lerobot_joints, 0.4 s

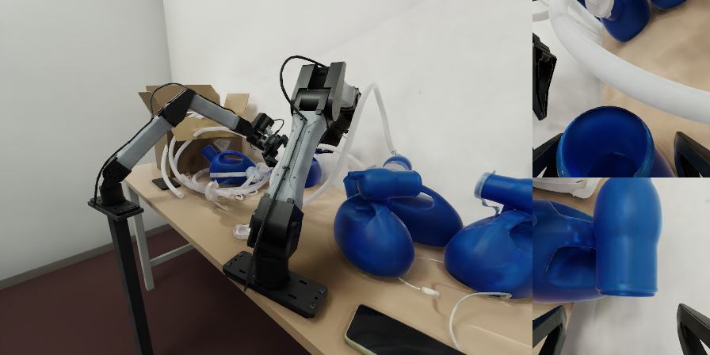R joints 4 130 118 -37 -37 -86, 571 -172 179, 49 63 -60, 77 0 64, 82. L joints -27 138 111 -13 54 79, 464 -84 127, 2 -93 -37, -72 25 -65, 78. Camera -312 -514 333, 78 54 -30, 57 -82 0
{"right_j1.pos": 3.9, "right_j2.pos": 129.7, "right_j3.pos": 118.1, "right_j4.pos": -36.7, "right_j5.pos": -36.8, "right_j6.pos": -86.2, "right_grip.pos": 84, "left_j1.pos": -27.4, "left_j2.pos": 137.9, "left_j3.pos": 110.6, "left_j4.pos": -12.5, "left_j5.pos": 54.4, "left_j6.pos": 78.9, "left_grip.pos": 80}

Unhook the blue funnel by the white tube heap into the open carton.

{"right_j1.pos": 6.0, "right_j2.pos": 136.5, "right_j3.pos": 126.1, "right_j4.pos": -37.4, "right_j5.pos": -34.7, "right_j6.pos": -84.0, "right_grip.pos": 84, "left_j1.pos": -28.5, "left_j2.pos": 141.0, "left_j3.pos": 114.9, "left_j4.pos": -11.4, "left_j5.pos": 51.9, "left_j6.pos": 77.5, "left_grip.pos": 81}
